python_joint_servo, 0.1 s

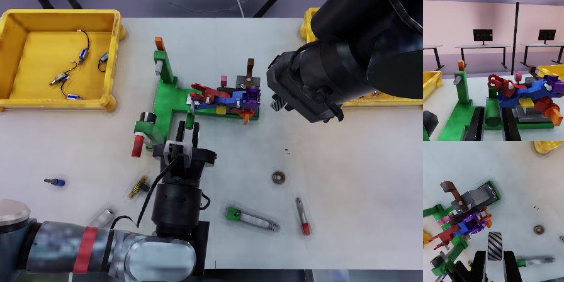R joints -59 -56 37 -124 -62 92 15, 339 -128 220, 18 17 -97, -57 -78 -24, 17. L joints -39 28 -90 -93 -75 91 -23, 312 51 149, 99 -11 2, -11 -99 -1, 16. Camera 143 3 602, 29 0 -96, 1 -100 0
right.servo_j([-1.032, -0.976, 0.638, -2.158, -1.081, 1.603, 0.270])
right.gripper.move(0.017)
left.servo_j([-0.686, 0.496, -1.577, -1.623, -1.309, 1.587, -0.397])
left.gripper.move(0.016)

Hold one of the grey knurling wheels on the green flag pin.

right.servo_j([-1.089, -0.978, 0.642, -2.211, -1.098, 1.634, 0.311])
right.gripper.move(0.000)
left.gripper.move(0.000)
